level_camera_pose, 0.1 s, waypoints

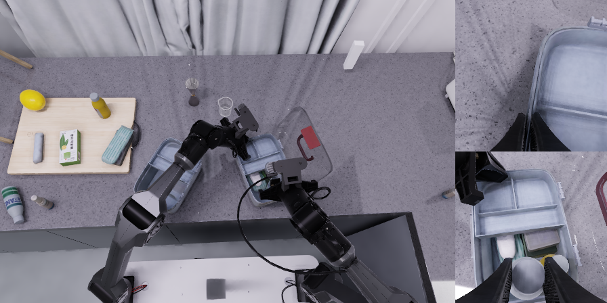R 168 819 263, -12 77 63, 98 0 19, 24. L 92 924 422, 52 80 29, 48 0 -88, 5. Camera 1013, 3 92 38, 100 -4 0
R542705316488577563598500519024 L523731355552580529548500412005

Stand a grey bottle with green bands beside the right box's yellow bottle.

R542724316487577562598501519000 L523731355552580529548500412000
